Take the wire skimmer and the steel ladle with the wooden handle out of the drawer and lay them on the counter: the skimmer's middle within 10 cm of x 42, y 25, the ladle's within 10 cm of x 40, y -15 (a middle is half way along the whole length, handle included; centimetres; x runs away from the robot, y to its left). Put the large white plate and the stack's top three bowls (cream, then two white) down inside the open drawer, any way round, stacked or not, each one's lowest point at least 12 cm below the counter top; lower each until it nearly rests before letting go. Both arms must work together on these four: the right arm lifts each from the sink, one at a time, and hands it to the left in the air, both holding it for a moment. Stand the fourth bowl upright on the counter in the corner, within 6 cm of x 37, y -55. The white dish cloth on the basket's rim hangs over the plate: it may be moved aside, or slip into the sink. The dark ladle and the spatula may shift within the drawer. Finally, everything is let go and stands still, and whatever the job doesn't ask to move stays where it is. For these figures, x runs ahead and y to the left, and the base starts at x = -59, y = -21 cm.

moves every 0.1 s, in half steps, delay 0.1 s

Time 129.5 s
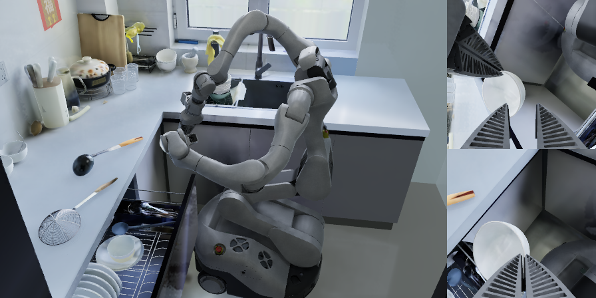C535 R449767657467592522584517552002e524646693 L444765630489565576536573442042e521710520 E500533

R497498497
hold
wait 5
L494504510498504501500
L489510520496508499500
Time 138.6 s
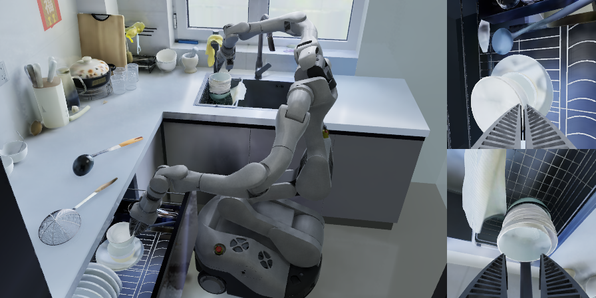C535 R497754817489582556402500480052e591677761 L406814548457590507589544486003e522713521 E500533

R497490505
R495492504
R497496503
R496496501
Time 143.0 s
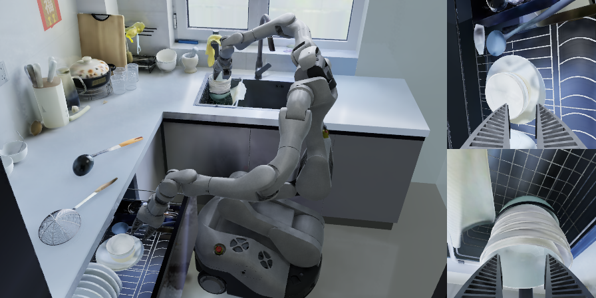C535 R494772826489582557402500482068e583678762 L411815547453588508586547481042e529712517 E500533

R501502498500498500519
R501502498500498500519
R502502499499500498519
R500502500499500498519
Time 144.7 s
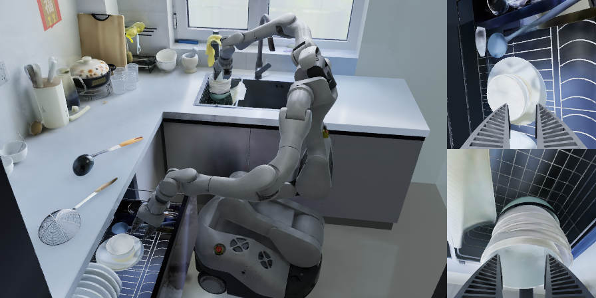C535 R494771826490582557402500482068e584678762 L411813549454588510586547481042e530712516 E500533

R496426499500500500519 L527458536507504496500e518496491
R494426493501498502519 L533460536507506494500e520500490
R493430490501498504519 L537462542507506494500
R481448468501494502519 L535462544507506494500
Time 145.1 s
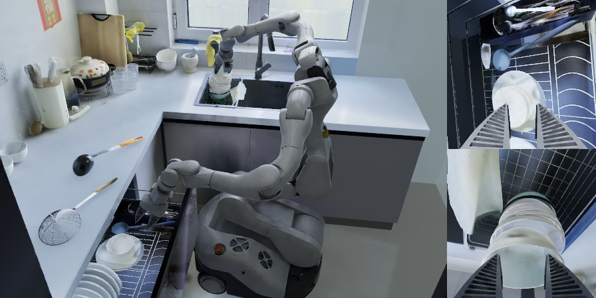C535 R495760824490582556402501482068e586676762 L416804556456589516586546479042e533710515 E500533

R470458452502490501519 L534462538507504494500
R449468423502482501519 L524470525505504495500
R434470406501478502519 L517482516
R427474396501476502519 L507490509
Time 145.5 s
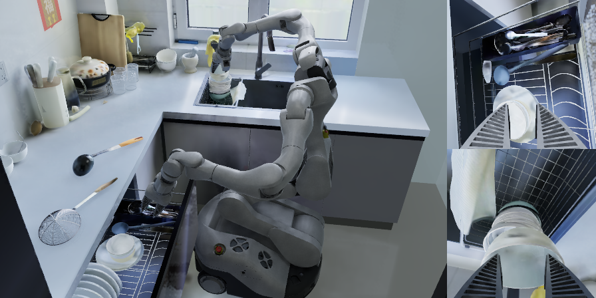C535 R489754812485583554404501473068e585673761 L421797564460589521587544478042e534708514 E500533

R429478393502474501519 L502496501
R421486397502472499519 L501500496
R412488402500472500519e442452485 L501500496
R403498413500470500519e432454480 L501500496
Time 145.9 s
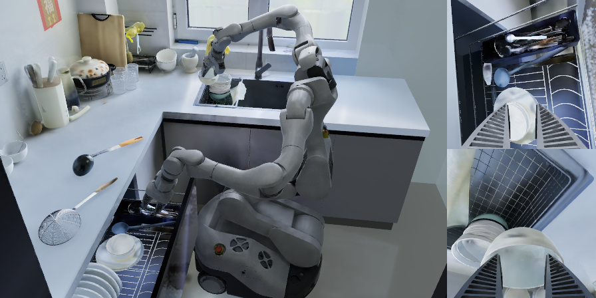C535 R474751791475583550410500456068e578667760 L422796565460589521587544477042e534708513 E500533

R392498420500468500519 L501500496
R387504432500468500519
R385512439500468500519
R385516439499468498519
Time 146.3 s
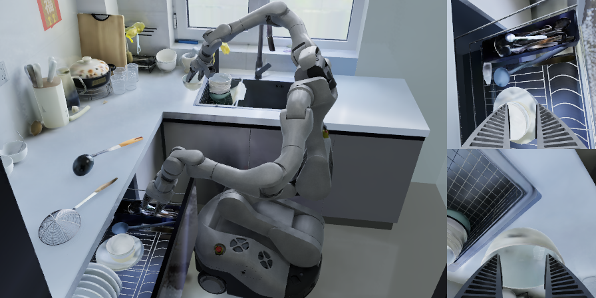C535 R453751775464583543422499437068e564662755 L422796564460589521587544478042e534707513 E500533

R385516437499468498519
R390514442499470498519
R395514444499470498519
R405512450502472499519
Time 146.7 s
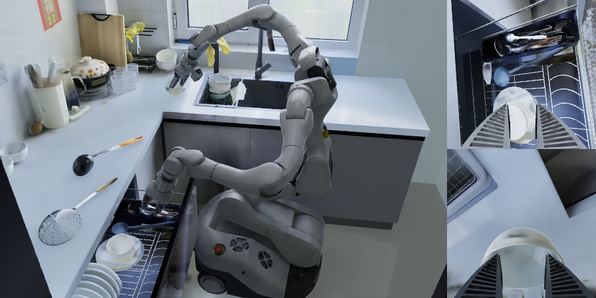C535 R430754763457584533437498422068e548663748 L422796564460589521587544478042e534707513 E500533

R414512453502476499519
R424508459500480500519e438542457
R431506463500482500519e442544456
R446514471499484498519
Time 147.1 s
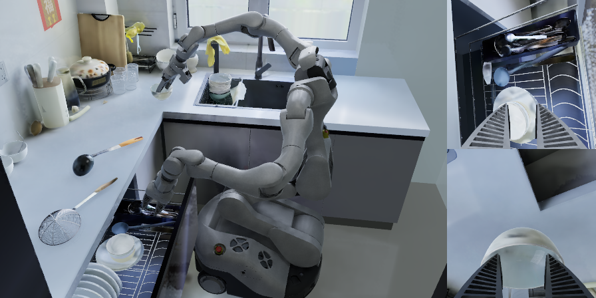C535 R413755754452584525450497413068e535669740 L422796564460589521587544478042e534707513 E500533

R450510470501486498519
R458504475500488500519
R467504478500490500519
R482500488500496500519
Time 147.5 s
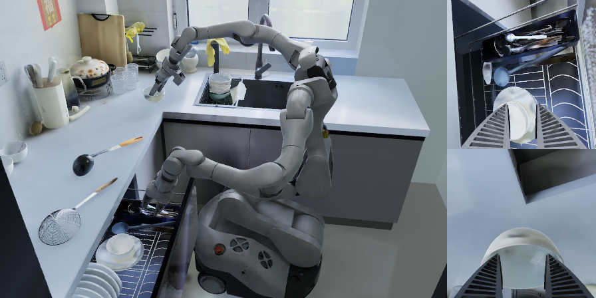C535 R405757750451584521458497409068e527676732 L422796564460589521587544478042e534707513 E500533

R492498492500498500519
R496496495501498502519
R497496497501498502519
R494490502502500501519
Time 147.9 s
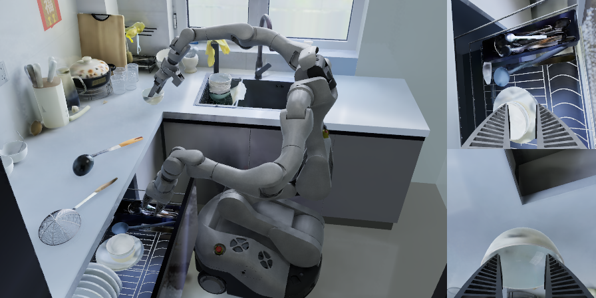C535 R404759748451585519460497409068e525678729 L422796564460589521587544478042e534707513 E500533

R493488504502500501519
R498498499500500500519
R499502498500500500519
R501502498500500500519
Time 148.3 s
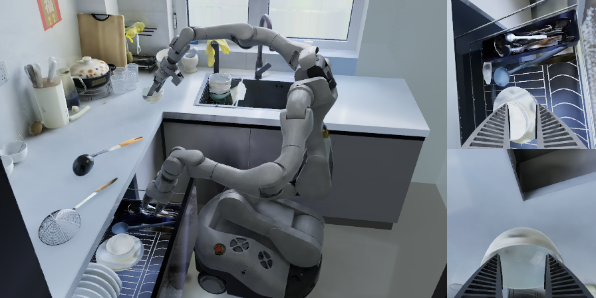C535 R403757749450584520459498409068e525678729 L422796564460589521587544478042e534707513 E500533

R499500498500500500519
R497494503501500502519
R498496501501500502519
R498496501500500500519
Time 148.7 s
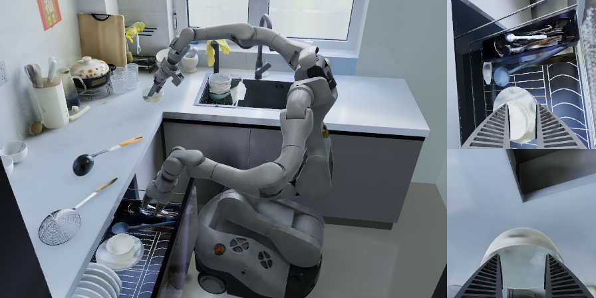C535 R403758748450584520460498409068e525678729 L422796564460589521587544478042e534707513 E500533

R499496502500500500519
R501504496500500500519
R503506495499500498519
R499496502500500500519
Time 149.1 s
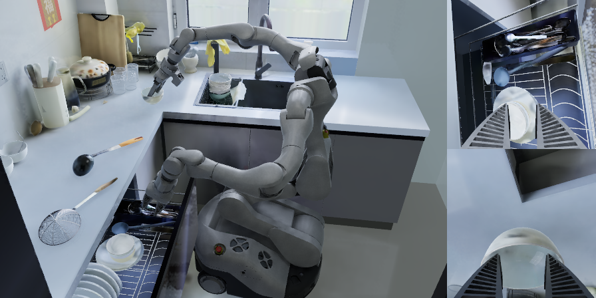C535 R403757749450584521459498409068e525678729 L422796564460589521587544478042e534707513 E500533

R501502496498500501519
R501504498500500500519
R497496505500500500519
R499496502500500500519
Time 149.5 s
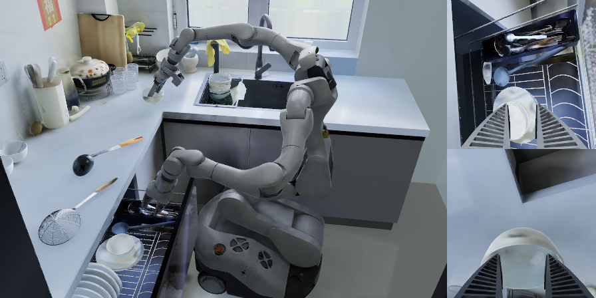C535 R403757749450584520459498409068e525678729 L422796564460589521587544478042e534707513 E500533

R504504499500500500519
R502504499500500500519
R497494503500500500519
R498498501500500500519
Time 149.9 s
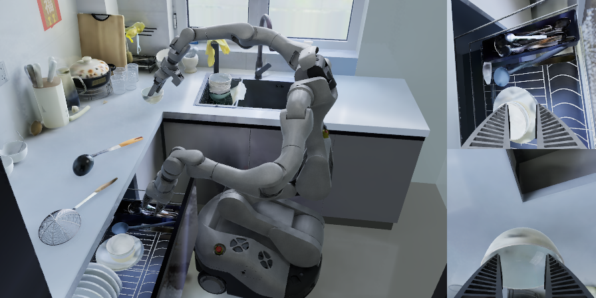C535 R403757749450584520459498409068e525678729 L422796564460589521587544478042e534707513 E500533

R503506497500500500519
R502502499500500500519
R499494502500500500519
R498498501500500500519
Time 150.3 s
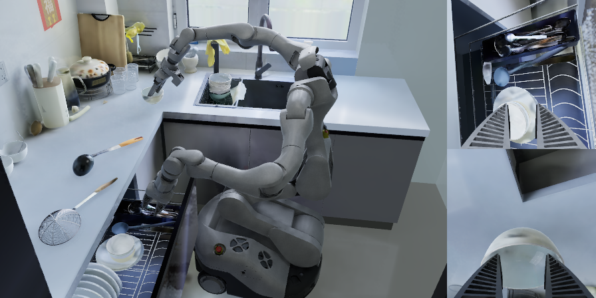C535 R403757749450584520459498409068e525678729 L422796564460589521587544478042e534707513 E500533

R501504498500500500519
R501504498500500500519
R501498502500500500519
R499496502500500500519
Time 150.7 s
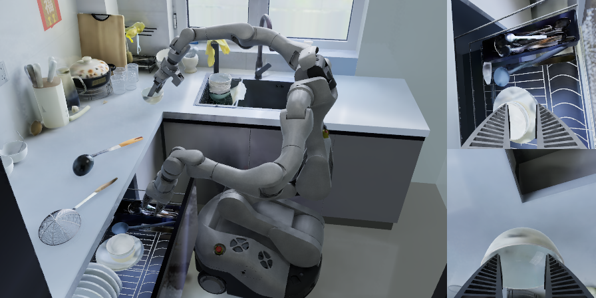C535 R403758749450584520459498409068e525678729 L422796564460589521587544478042e534707513 E500533

R500498500500500500519
R501502498500500500519
R500502500500500500519
R499496502500500500519
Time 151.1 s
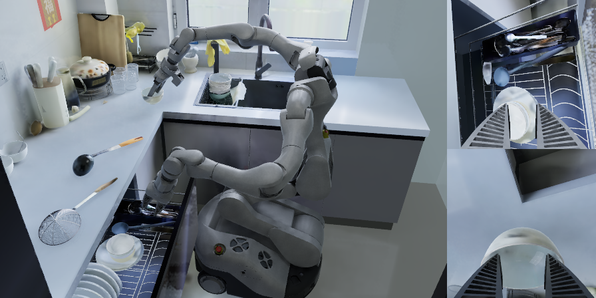C535 R403758749450584520459498409068e525678729 L422796564460589521587544478042e534707513 E500533

R500498500500500500519
R501504498500500500519
R500502500500500500519
R499498502500500500519
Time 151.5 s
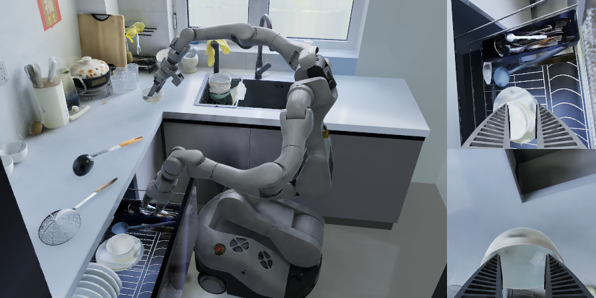C535 R403757749450584520459498409068e525678729 L422796564460589521587544478042e534707513 E500533

R500500500500500500519
R501504498500500500519
R500502500500500500519
R499496502500500500519
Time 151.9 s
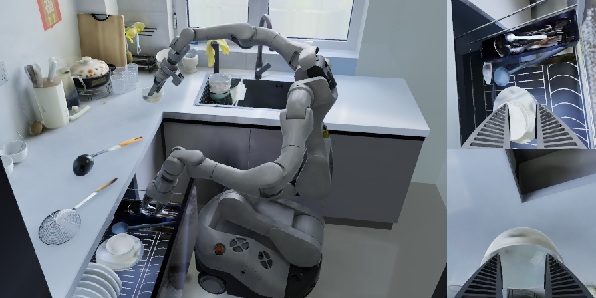C535 R403758749450584520459498409068e525678729 L422796564460589521587544478042e534707513 E500533

R500498500500500500519
R501504498500500500519
R502502499500500500519
R499496502500500500519
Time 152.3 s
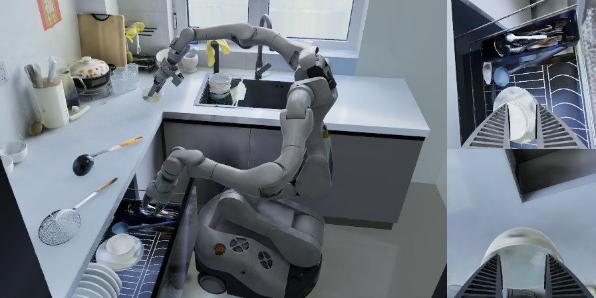C535 R403758749450584520459498409068e525678729 L422796564460589521587544478042e534707513 E500533

R499496502500500500519
R501502498500500500519
R501504498500500500519
R499498502500500500519
